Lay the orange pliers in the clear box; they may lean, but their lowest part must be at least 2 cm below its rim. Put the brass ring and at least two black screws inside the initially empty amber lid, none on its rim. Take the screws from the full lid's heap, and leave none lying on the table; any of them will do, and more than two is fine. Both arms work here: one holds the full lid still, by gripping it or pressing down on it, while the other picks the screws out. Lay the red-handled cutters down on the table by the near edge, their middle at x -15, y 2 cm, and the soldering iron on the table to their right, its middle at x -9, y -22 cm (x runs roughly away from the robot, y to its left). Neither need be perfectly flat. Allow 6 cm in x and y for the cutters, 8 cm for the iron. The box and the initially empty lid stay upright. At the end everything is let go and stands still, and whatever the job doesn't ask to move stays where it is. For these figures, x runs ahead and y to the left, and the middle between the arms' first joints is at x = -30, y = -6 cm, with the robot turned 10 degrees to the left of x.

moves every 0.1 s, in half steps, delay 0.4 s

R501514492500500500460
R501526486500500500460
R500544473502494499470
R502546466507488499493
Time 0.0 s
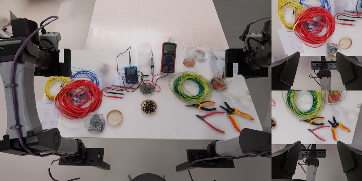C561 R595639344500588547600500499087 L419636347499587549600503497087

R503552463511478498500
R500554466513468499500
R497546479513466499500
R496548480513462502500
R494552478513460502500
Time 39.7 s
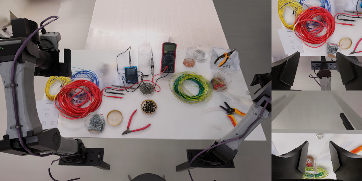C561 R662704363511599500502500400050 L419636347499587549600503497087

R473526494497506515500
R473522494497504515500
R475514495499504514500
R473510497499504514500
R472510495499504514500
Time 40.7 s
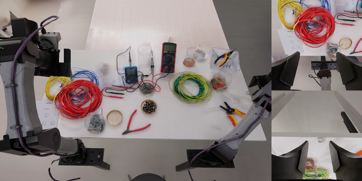C561 R661708364507600500501500400050 L419636347499587549600503497087

R491502492495500504500
R495498494
R497498497
hold
hold
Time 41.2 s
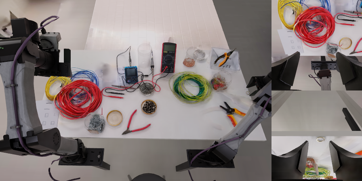C561 R659709363504600500499500400050 L419636347499587549600503497087

hold
hold
R503498503
R503498503
R503496503
R503496503
R503496503
R503496503
R501496502
R501498502
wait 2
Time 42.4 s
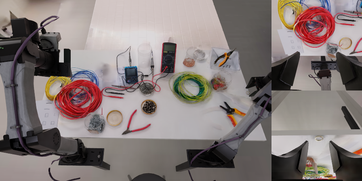C561 R658709363502600499499499400050 L419636347499587549600503497087

R502506499500500500494
R504512499500500500494
R504512499
R503516500
R503520500
R503522500
R503524500
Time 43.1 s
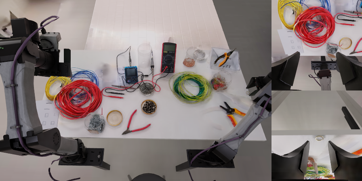C561 R658709363502600499499499400045 L419636347499587549600503497087

R503524500
R504520502
R504518502
R504518502
R503516500
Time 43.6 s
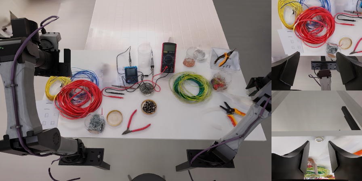C561 R658710363502600499499499400045 L419636347499587549600503497087

R503510500
R503506500
R502506499
R504506499500500500490
R506506498500500500490
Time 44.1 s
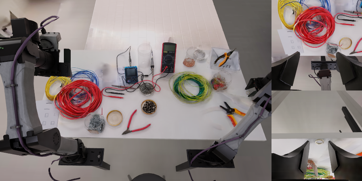C561 R658712363502600499499499400045 L419636347499587549600503497087

R509506498499500498485
R507508496499500498490
R506508498499500498487
R506508500499500498492
R506508500499500498476
R506508500499500498479
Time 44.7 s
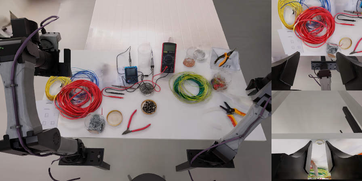C561 R659712363502600500499500400027 L419636347499587549600503497087

R504508502499500498480
R505508503499500498480
R504508502499500498480
R500492500
R493476498
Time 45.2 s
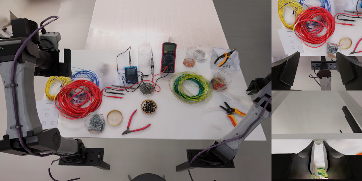C561 R659712363501600500499500400021 L419636347499587549600503497087

R482450494
R474424491
R454388484502490496490
R432356480506482495490
R440362480508484493490
R424364476511472491490
R406382468512462492490
R389408464512458492490
R396418481519460489490
R409428489522462486490
R442442497519474489490
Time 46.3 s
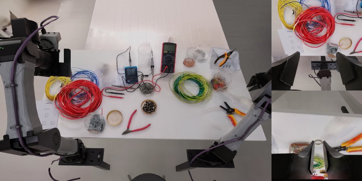C561 R649697360503600502508502400021 L419636347499587549600503497087

R442452497521476490490
R432458495521474490490
R412460487519470491490
R432454498520476493490
R436454500522478492490
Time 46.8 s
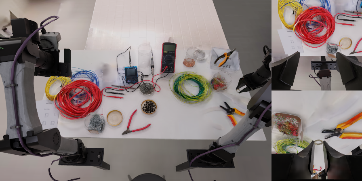C561 R631690355506600506530504405021 L419636347499587549600503497087

R432460495522476492490
R416462486522474492490
R431458494520476493490
R435458495523478493490
R432464495522478494490
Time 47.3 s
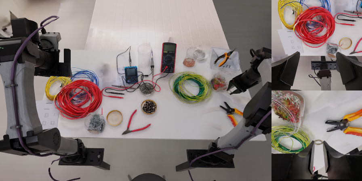C561 R618690353507599511543507410021 L419636347499587549600503497087

R416468486520474493490
R432466492519480494490
R435466493522482494490
R432468492522482494490
R419470486520478493490
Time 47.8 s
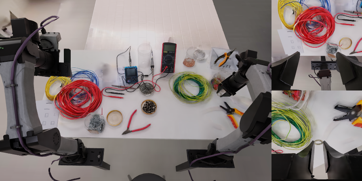C561 R603689350507598517557510418021 L419636347499587549600503497087

R440466491519484494490
R445468492520488493490
R441470490520488493490
R423472485520484493490
R442470492520488496490
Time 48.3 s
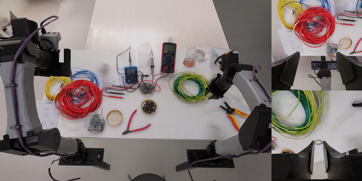C561 R584688347503597523573513433021 L419636347499587549600503497087

R447470493520490496490
R442472492522490494490
R424472489522484494490
R444472493521490497490
R448470495521492497490
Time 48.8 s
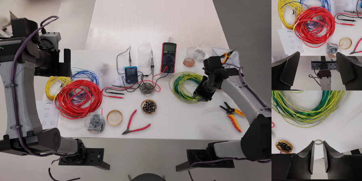C561 R572688344502596528581514444021 L419636347499587549600503497087

R442472492521490497490
R424470489523484496490
R445470495521490500490
R448470498521492500490
R441472499521490500490
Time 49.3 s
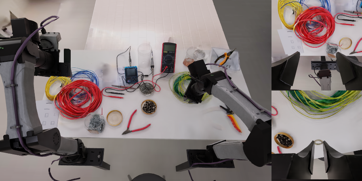C561 R558688341502595532589513457021 L419636347499587549600503497087

R421472494523484499490
R440472501520490501490
R438468508520492501490
R430462511524490503490
R412460508524482503490
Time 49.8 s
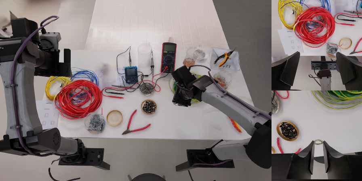C561 R545688337499593537595513470021 L419636347499587549600503497087

R431460509522488504490
R431460512521490506490
R424458510522488504490
R406460505522482504490
R427460508519488507490
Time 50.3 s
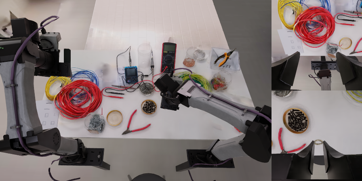C561 R530690333496592540599510487021 L419636347499587549600503497087

R430460508521488509490
R426458506521486506490
R408456503522480507490
R425458505519484507490
R427458505519484507490
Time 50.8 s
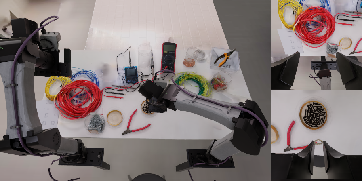C561 R517690331493590543600508500021 L419636347499587549600503497087

R425458505520482504490
R406458499521476503490
R426458500520480504490
R430464502520480504490
R426468503520478504490
